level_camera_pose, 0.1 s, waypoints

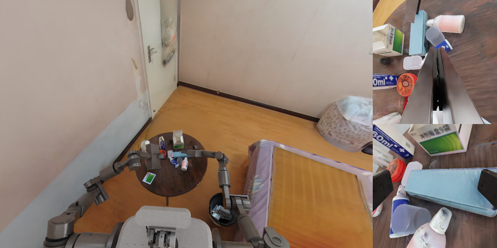R 44 1211 845, -68 56 47, 73 55 40, 91. L -112 1111 711, 54 75 38, 14 37 -92, 0. Camera 1858, 2 72 69, 100 -3 0
R511803461432556547573555540091 L472778428554575538514537408000

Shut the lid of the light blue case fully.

R511800461432555548573556540092 L472777428554575539514538408000
